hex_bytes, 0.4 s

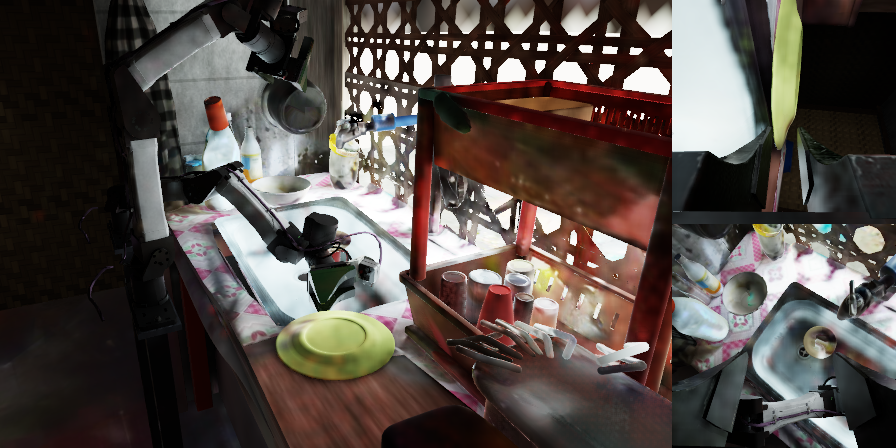R -111 137 1221, 37 43 82, 86 16 -48, 86. L -24 538 912, 30 14 -94, 2 -99 -14, 25. Camera 550, 0 37 93, 100 0 0

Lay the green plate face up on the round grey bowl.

8008008008008008000108047FD7FC8067FF803BA0
